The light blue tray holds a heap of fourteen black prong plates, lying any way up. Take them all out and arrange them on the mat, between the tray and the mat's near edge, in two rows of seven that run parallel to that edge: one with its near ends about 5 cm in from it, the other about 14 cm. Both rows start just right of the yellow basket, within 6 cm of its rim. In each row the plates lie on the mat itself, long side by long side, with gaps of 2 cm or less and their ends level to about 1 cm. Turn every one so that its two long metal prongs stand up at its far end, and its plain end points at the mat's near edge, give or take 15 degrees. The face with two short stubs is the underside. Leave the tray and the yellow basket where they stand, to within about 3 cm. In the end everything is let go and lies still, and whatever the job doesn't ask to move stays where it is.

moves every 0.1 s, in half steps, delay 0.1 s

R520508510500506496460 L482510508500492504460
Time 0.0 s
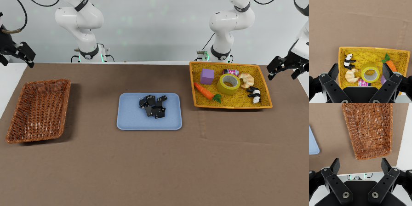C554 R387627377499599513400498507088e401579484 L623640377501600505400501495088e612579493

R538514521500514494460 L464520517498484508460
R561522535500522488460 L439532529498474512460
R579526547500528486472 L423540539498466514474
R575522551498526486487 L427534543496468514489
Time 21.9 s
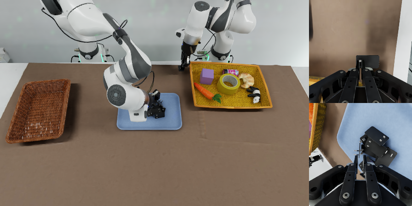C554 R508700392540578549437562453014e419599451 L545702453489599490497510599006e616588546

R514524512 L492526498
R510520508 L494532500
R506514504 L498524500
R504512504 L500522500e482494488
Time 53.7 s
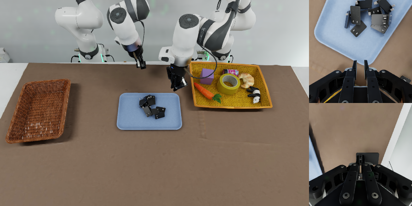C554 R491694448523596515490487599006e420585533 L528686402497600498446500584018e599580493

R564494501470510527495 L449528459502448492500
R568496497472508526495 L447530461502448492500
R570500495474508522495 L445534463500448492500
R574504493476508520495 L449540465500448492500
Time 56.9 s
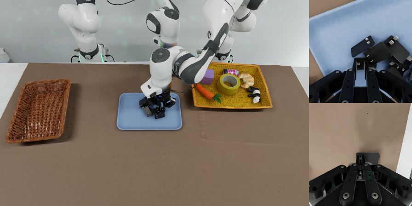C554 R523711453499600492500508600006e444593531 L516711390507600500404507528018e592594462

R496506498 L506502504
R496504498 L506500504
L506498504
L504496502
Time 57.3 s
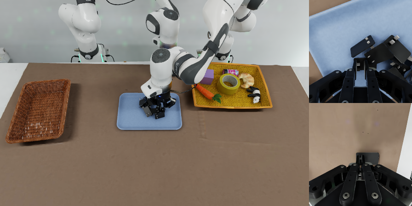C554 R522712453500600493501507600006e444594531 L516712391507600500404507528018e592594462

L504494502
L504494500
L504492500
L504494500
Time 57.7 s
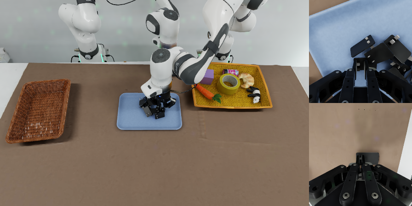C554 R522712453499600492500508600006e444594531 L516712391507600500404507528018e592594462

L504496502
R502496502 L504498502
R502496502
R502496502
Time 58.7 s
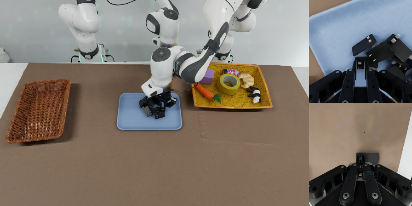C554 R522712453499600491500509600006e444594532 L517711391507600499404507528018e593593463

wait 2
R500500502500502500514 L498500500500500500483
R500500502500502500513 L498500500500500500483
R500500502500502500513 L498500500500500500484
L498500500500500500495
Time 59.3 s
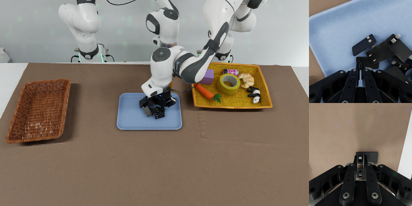C554 R522712453500600491500509600017e444594532 L517711391507600499404507528006e593593463

L498500500500500500495
L498500500500500500495
hold
hold
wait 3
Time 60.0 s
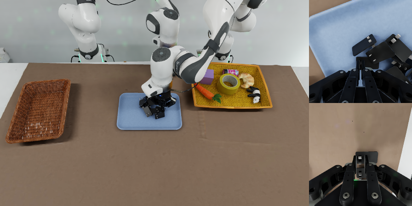C554 R522712453500600491500509600019e444594532 L517711391507600499404507528006e593593463

hold
hold
R498478500
R498456500
R492430498500492500500 L498478500
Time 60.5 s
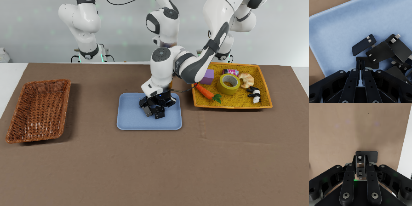C554 R522711453500600491501509600019e444594532 L517711391507600499404507528006e593593463

R484414494500486502500 L498454500
R462422481502474502500 L498442502500504502495
R443436469504466502500 L500434506502508504495
R425454459506462500500 L502436512504512506495
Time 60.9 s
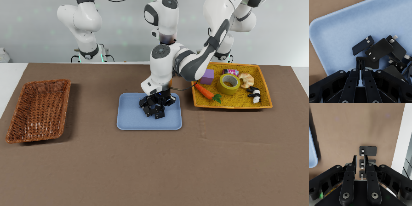C554 R521698451502600490496510599019e437592535 L516707390507600497404507528006e593592464

R433480469506470502500 L504452510504510504495
R427496471508468502500 L508460522504516508495
R421504471508466504500 L507466534504524512495
R411504464508462502500 L509466546502530514495
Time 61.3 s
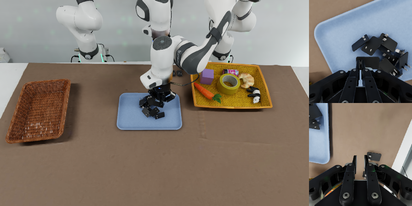C554 R512689445505599490482510598019e431589535 L514700391504600496406505533006e594589469

R424510473508468502500 L513474538500524512495
R423514471508468504500 L517478544498524512495
R419516469508466504500 L515482550496526512495
R411514462508462504500 L513484558496530514495
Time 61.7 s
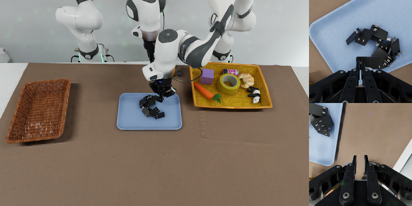C554 R503686439508599491469511594019e426587535 L514696396497600496411499545006e596586475

R425518469508468504500 L515486548496524512495
R421520469508468504500 L517488548494524512495
R417522467506466504500 L517490548492526512495
R409522462506462504500 L517490554492530514495
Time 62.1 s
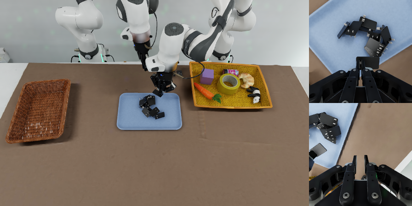C554 R493683433510599493456511589019e423586534 L513694403490599495417495556006e597582484

R423526471508468504500 L517492544492524510495
R421526471508468504500 L519492544490524510495
R419528469506464506500 L517492548490526510495
R409526462506462504500 L513494554488530512495
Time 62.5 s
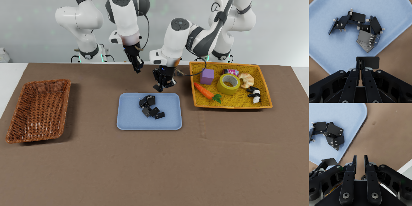C554 R483681426513599494444512582019e420584532 L513694410484598494425492566006e598580492

R424530473508468504500 L513494544490524510495
R423532471508468504500 L513494546488524510495
R421534469508466504500 L513494548488524512495
R413532462508462504500 L511494554486528514495
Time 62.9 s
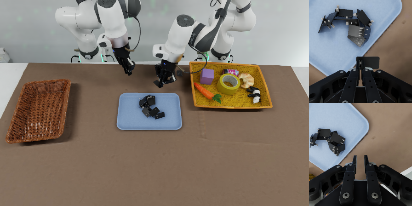C554 R473679420515599494433514573019e418583531 L513694416478597493435490575006e599579501

R426536473508468504500 L513494542488522510495
R423534469508468504500 L515492544486522510495
R419534467508466504500 L513492546484524512495
R409532458508462504500 L511494552484528514495
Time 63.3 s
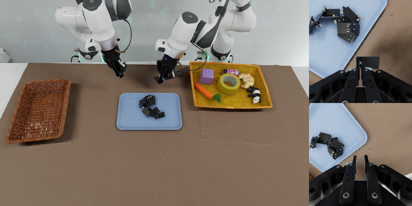C554 R463677414517598495423516562019e416582528 L513694423471595491445491583006e600578508

R425532467510470504500 L513494544486522510495
R425530463510468502500 L515494554482528512495
R427528461508468504500 L513492558480530514495
R435528465508472504500 L513494552482528512495
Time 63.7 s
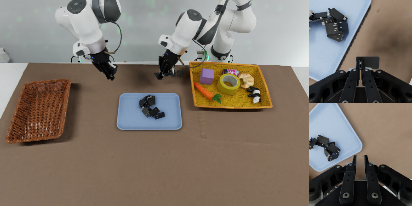C554 R453676409519598497416518551019e414581524 L513694430464593489456493590006e604578514

R450532477510480504500 L515494554480526512495
R468536489512486506500 L513492550482524512495
R478538496510490508500 L511492546482524510495
R480538498510492508500 L511492540484522510495
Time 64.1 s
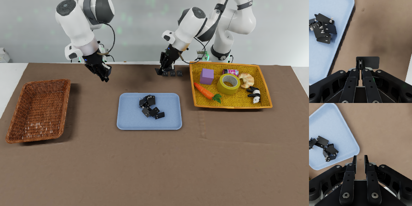C554 R449675406521598498413520545019e413580521 L513695438457590487469499595006e608579519

R480538498510492508500 L512490528488516508495
R480540498510492508500 L512490522490512506495
R484536496510494506500 L510490520490510506495
R490526496508496504500 L508490520490512506495
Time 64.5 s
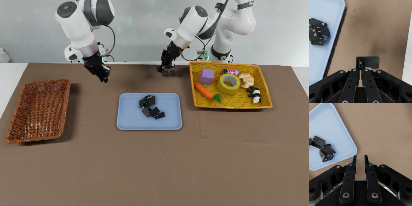C554 R447677406518598500411517543019e413579520 L513695443454588486476503597006e612579521

R496514496 L508490522490512506495
R500504498 L508490522490512506495
L508490520490510506495
R500496504 L510490514492508506495
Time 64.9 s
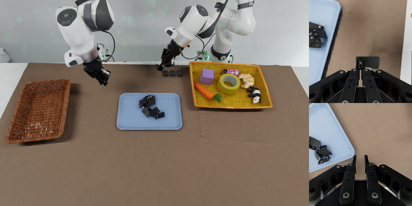C554 R446680405517598504411514542019e413579515 L513694445452587486480505598006e613579522

R498496504 L510490508494506504495
R498496506 L510490504496504504495
R498496506 L508490502496502504495
R498496504 L508492502
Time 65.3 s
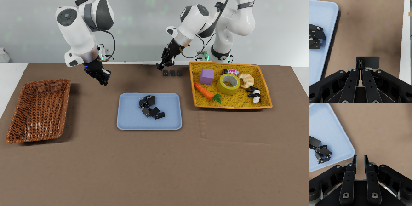C554 R446680405517598504410514542019e413579515 L513694446451586485482507598006e615579522

R498496504 L506492504
R498496504 L506492504
R498498504 L504494502
R498500504 L504496502
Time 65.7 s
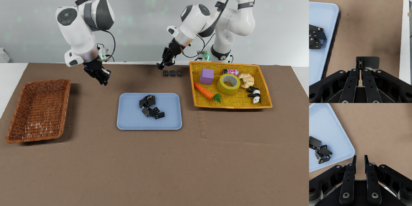C554 R446680405517598503410514542019e413579515 L514694447450585485483508598006e616579523

R498502504
R498504504
R498504504
R498504504
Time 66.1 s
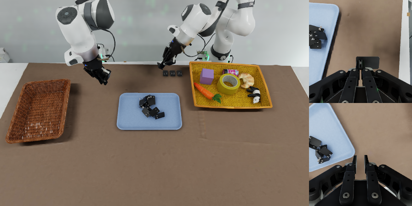C554 R446679405517599503410514542019e413579516 L515693447449585484483508598006e617580524

hold
hold
hold
hold
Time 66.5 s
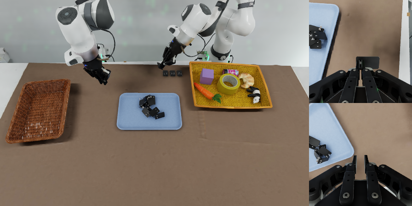C554 R446680406517599503410514542019e414579516 L515693447449585484483508598006e617580524

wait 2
R504500494496492500500 L496502500500502496495
R508500492492484500500 L496504502500502492495
R514500486486470502500 L496506504500502488495
R518502484482458502500 L496508504500502486495
R520502482480450504500 L496508502502500484495
R520504482480446506500 L494506502502500484495
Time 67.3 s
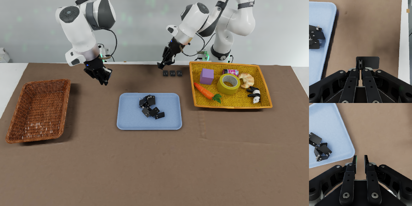C554 R447679405516599500407515532019e413579517 L514694448452586484485510598006e616580525

R520504482480446508500 L492504502502500482495
R522504482482446508500 L492504504502502480495
R524504480482446508500 L494506504502502478495
R524504480482446508500 L494506504502502476495
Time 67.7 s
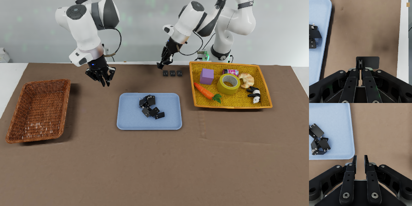C554 R450679402513599494401513503019e413579517 L514695450459590485488511599006e613580527

R524506478482444508500 L496506504502500476495
R524508478484444510500 L496506504500500476495
R524510478484444510500 L496508502500500476495
R526510476486446512500 L496510502502500476495
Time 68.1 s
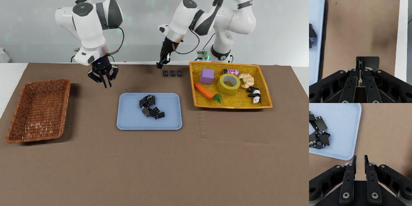C554 R452679400510599488403507476019e412579517 L513696451469594487492511599006e610581529

R528512476486446512500 L496510500502500474495
R530512475486446512500 L494512500502500474495
R530514473488444512500 L492514498502502476495
R530516473488444512500 L492516498504502476495
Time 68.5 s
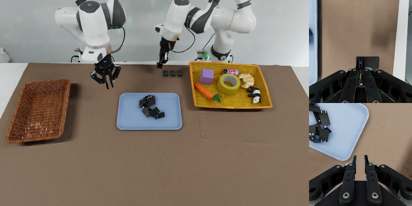C554 R454678398507598481412498452019e411579518 L513697453479597487495513599006e606581530

R532518473490446514500 L492520496506502476495
R532518473490446514500 L490520496506500476495
R534518473490446516500 L488520494506500480495
R534516473490446516500 L488522494506500482495
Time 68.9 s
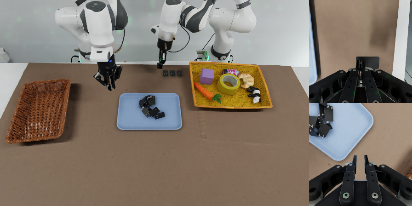C554 R456678395505597477426488434019e411578517 L514699453488599487499513599006e603581529

R534516473490446516500 L490522494504498484495
R535516471490446516500 L492522494504498486495
R535516471492446518500 L492520494504498488495
R536518473492446518500 L492520494504498488495
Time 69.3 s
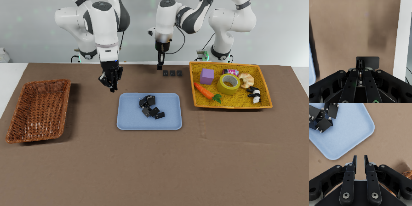C554 R459678393503596471446477419019e411578515 L513701454495599488501512599006e600581525

R536518473492446520500 L492516494504498490495
R539516471492446520500 L490510494504496492495
R539516471494448520500 L490506494504496494495
R539516471494448520500 L492504492502496496495
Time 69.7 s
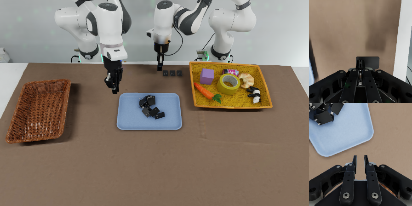C554 R461678390500594465471467410019e411578513 L513703454498599489502511599006e598580522

R541514469496448522500 L494502492
R541514469496448522500 L494504492
R543512469496450522500 L494516494
R541512469498456518500 L494524498
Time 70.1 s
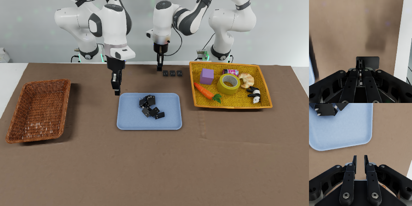C554 R464678388496591460502460408019e411578511 L513703453500599489501511599006e598580520

R539512471498462516500 L496530500
R532512475500472510500 L494522500
R530514477502478506500 L494520498
R528514478502482506500 L494518498
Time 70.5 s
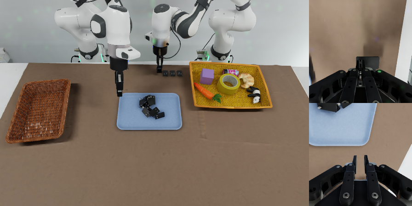C554 R466678386495590457519458411019e412578509 L513707453502600491501509600006e596580516

R528512478502482506500 L496520498
R530512479502482506500 L496522498
R528512478502482504500 L498524498
R526514478502484502500 L500520498
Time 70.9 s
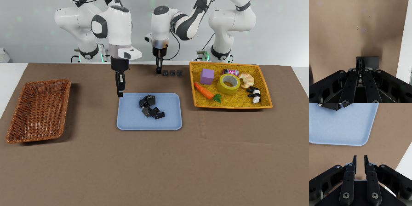C554 R467678386494589455526458413019e412578508 L512709453502600491501509600006e595580513

R524514480504488502500 L500516498
R524514482504490500500 L502510498
R522514482504492500500 L502508498
R522514482504492500500 L502506498
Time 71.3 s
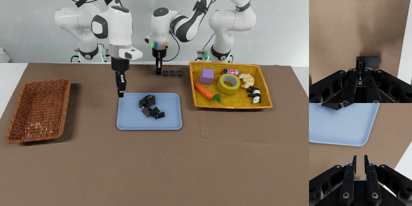C554 R467678385495589455529458414019e412578507 L512710453501600491501508600006e595580511

R520514484504494498500 L502506498
R516512488 L504506498
R508508492 L506506500
L506504500
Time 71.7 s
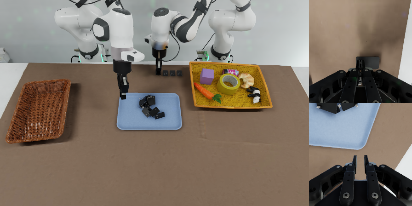C554 R470680383496590456531459414019e412578504 L512711453500600491501509600006e595580511

hold
R496494504
R496494504
R496496504
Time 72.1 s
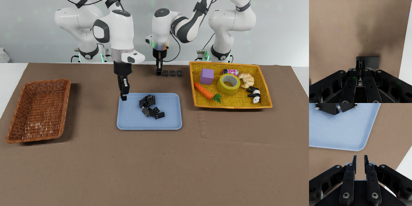C554 R470680383497590457531460414019e412578502 L512712453500600490501510600006e595580511

R494496504
R494496504
R494496504
R494496504
R496496504
R496496506
R496498506
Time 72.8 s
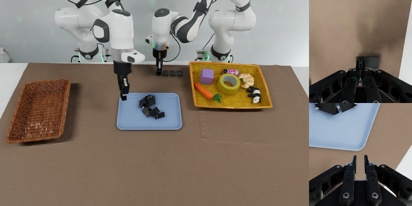C554 R470680383497590456531460414019e412578502 L512712453500600490501510600006e595580511

R496502506
R496504506
R498504504
hold
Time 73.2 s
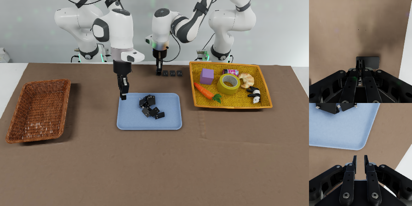C554 R470680383497590456531459414019e412578503 L512712453500600490501510600006e595580511

hold
hold
hold
L500498500500500500536
L500498500500500500536
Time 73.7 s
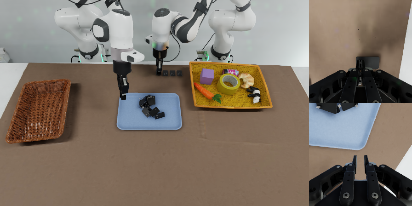C554 R470680383496590456532460414019e412578503 L512711453500600490501510600006e595580511

L500498500500500500535
L500500500500500500523
L500500500500500500511
hold
